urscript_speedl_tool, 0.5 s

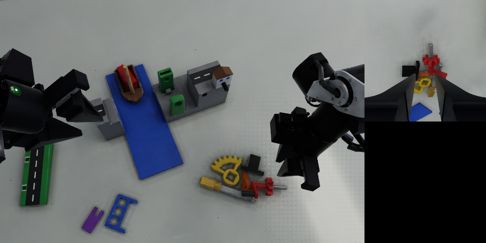R 199 554 159, -23 95 -20, -13 -23 -96, 31. L -147 395 178, 48 86 18, -81 51 -30, 45. Camera 636, 0 91 42, 100 0 0

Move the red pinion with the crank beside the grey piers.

speedl(in_tool([0.022, 0.013, 0.034, -0.04, 0.03, -0.06]), a=5) # right
rq_move(166) # right
speedl(in_tool([0.000, 0.000, 0.000, 0.00, 0.00, 0.00]), a=5) # left
rq_move(123) # left
